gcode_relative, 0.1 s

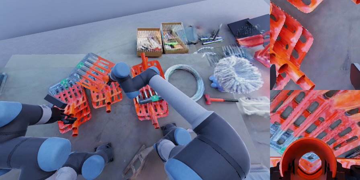R 535 71 265, 33 34 -88, -70 72 1, 26. L 330 340 356, 2 0 -100, -68 -73 -2, 85. Camera 209 -26 897, 29 -8 -95, -27 -96 0

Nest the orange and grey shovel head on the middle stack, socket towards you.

T1 G91 G1 X-1.5 Y4.8 Z-3.6 A0.1 B0.2 C-1.8 S0.0
